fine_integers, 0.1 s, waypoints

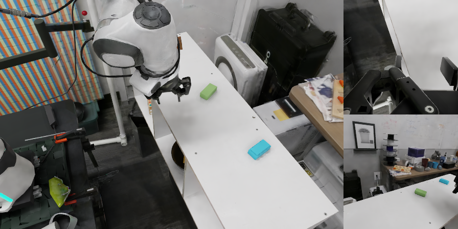R 501 76 395, 16 23 -96, 96 -25 10, 60. Camera 339 -445 974, 20 61 -77, 95 -31 0
50080,7577,39477,-23832,-18702,-4209,5952

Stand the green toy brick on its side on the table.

56166,9248,38535,-25170,-14753,-6349,5986
